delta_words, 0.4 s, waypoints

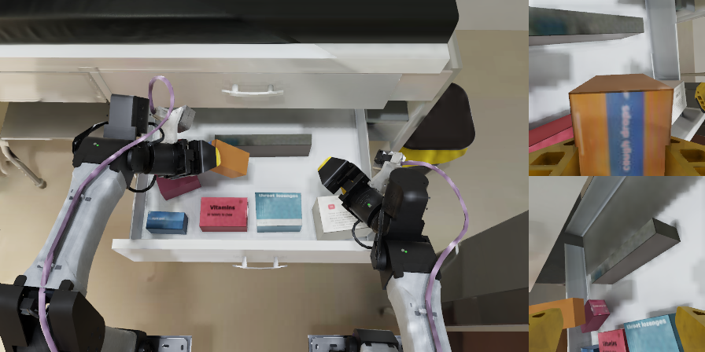R 144 720 284, -45 49 75, 59 79 -16, 74. L -104 721 312, 72 65 23, 69 -71 -13, 41. Camera 920, 1 93 36, 100 -1 0

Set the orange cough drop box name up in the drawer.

R right 7 down 4 near 6 tipnear 1 cw 1 tipright 3 open 1 L left 9 down 10 away 7 tipaway 30 cw 30 tipleft 25 close 41
